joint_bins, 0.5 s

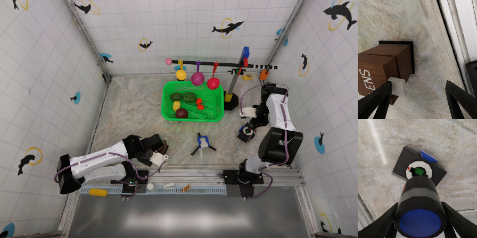R joints -14 88 76 -78 0 -96, 253 -371 146, -1 -1 -100, 99 -15 0, 46. L joints -63 55 41 -66 -7 54, 95 170 94, 20 -10 -97, -88 42 -22, 62. Camera -177 1 945, 50 4 -87, 1 -100 -4

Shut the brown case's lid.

128 128 128 128 128 128 0 121 123 118 134 124 122 166
